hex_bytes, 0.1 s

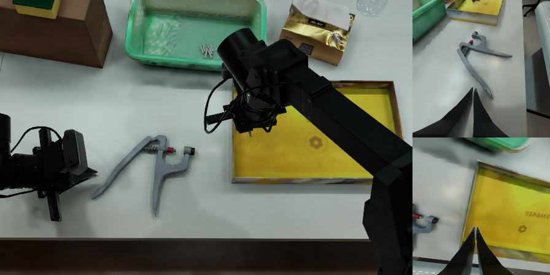R 91 782 357, -2 99 11, 97 0 24, 2. L -196 815 271, 74 64 19, 23 2 -97, 0. Camera 850, 2 92 39, 100 -2 0

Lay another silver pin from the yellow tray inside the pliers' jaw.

81A6B381B7F27FA872FFF800800800800800800FFF
